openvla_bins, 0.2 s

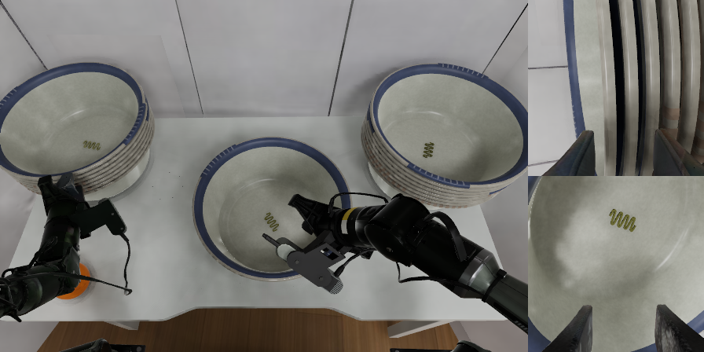R 93 95 620, -27 13 95, -80 -58 -14, 30. L -398 18 691, -30 -64 71, 10 72 69, 32. Camera 804, -1 -51 -86

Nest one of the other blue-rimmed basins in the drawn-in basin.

149 123 125 139 126 156 77 128 128 128 128 128 128 78
